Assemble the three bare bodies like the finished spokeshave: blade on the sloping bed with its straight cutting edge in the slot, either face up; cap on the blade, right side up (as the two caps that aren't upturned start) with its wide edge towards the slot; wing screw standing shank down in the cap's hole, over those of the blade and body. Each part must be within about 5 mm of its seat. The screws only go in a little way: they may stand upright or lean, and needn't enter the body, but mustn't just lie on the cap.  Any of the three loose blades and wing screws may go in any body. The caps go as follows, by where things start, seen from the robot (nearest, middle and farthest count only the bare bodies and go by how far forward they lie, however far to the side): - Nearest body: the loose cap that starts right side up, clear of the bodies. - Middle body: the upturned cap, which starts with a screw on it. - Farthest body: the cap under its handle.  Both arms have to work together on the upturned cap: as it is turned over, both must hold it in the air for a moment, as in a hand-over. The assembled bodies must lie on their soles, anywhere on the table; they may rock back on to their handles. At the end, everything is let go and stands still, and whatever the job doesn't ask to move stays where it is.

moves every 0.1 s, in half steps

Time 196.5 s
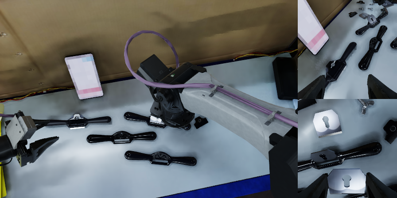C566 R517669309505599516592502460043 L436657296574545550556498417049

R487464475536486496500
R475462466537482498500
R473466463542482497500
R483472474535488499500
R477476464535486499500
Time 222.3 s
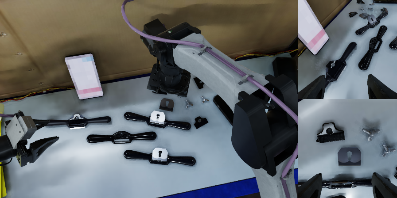C566 R514671330500600501597501478057 L436657296574545550556498417049

R501520494494498501500
R501512496
R499504496
R499504496
R501510496
R501516496
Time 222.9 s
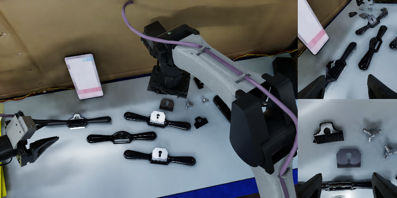C566 R514673329500600500598500478057 L436657296574545550556498417049

R501518496
R501520496
R501522496
R503524497
R501524496
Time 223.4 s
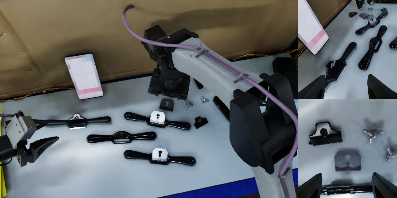C566 R515676329500600500598500478057 L436657296574545550556498417049

R500526498
R500528498
R502528498
R503524497
R503524497
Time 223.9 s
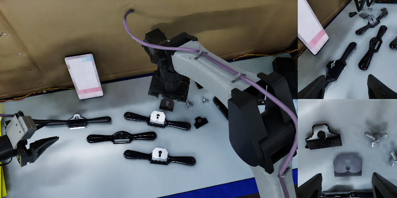C566 R515679329500600500598501478057 L436657296574545550556498417049

R501526496
R501528496
R501532494
R501526494
R501524496
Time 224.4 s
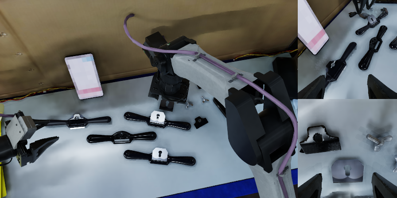C566 R515682329500600500598500478057 L436657296574545550556498417049

R501524496
R501528496
R503530495
R501528494
R501524494
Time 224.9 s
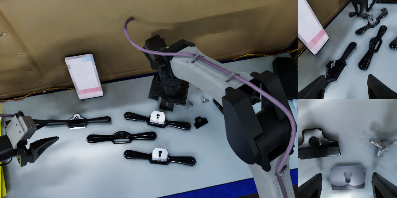C566 R515685329500600500598501478057 L436657296574545550556498417049

R501520496
R501516496
R501514494
R503512495
R503512495
R504512493
R504512493
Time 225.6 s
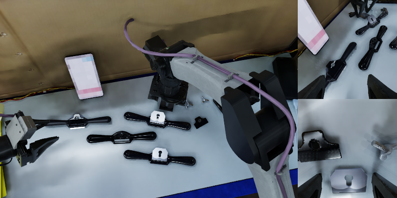C566 R515686329499600501598501478057 L436657296574545550556498417049

R504512493
R501510494
R501510494
R501510494
R503510495
R501510494
R503510495
R503508495
R503508495
R503508495
R503508495
R503508495
R503506497
R500500500500500500500
hold
R500498500
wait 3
R500498500500500500495
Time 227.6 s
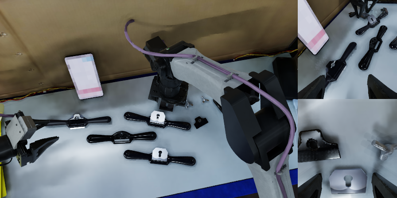C566 R515686329499600500598501478057 L436657296574545550556498417049

R500498500500500500495
R500498500500500500491
R500498500500500500491
R500498500500500500491
R500498500500500500491
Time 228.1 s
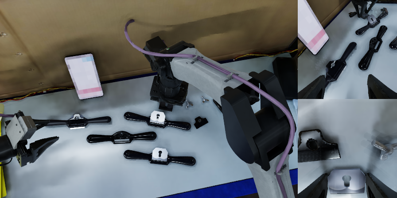C566 R515686329499600500598501478044 L436657296574545550556498417049

R500500500500500500491
R500498500500500500495
R500498500500500500495
R500498500500500500495
R500498500500500500506
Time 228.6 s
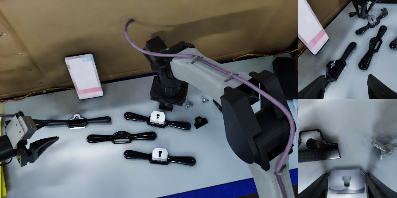C566 R515686329499600500598501478043 L436657296574545550556498417049

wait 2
R500490500
R500482500
R500456500
R500430500
R495404503
R491388504505500503500
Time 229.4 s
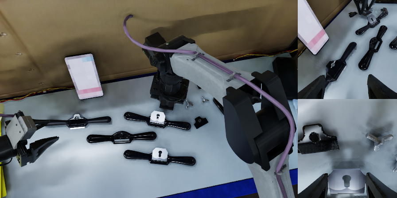C566 R515681328501600498598499478043 L436657296574545550556498417049

R471400483518494502500
R451418463529488500500
R450440458531488501500
R435456461536488502500
R434466473542492503500
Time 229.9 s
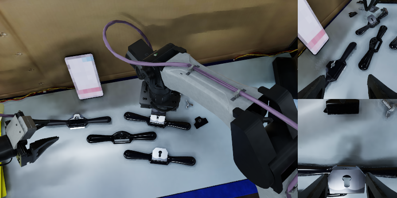C566 R507673319502600507599499489043 L436657296574545550556498417049

R444468484542496503500
R436464484546496504500
R426460482550494507500
R436460486546496506500
R432462481547494508500
